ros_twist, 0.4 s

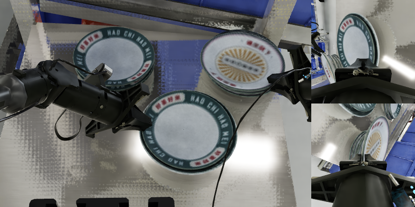R 402 -299 95, 56 53 -64, 51 39 77, 7. L 306 -18 80, 9 -73 -68, -13 66 -74, 0. Camera -126 -13 762, 57 -4 -82, -1 -100 4

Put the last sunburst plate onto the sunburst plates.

right_twist: {linear: {x: 0.024, y: -0.016, z: -0.050}, angular: {x: 0.00, y: 0.01, z: -0.06}}
right_gripper: {position: 0.000}
left_twist: {linear: {x: -0.005, y: 0.038, z: -0.035}, angular: {x: 0.00, y: 0.01, z: 0.01}}
left_gripper: {position: 0.000}
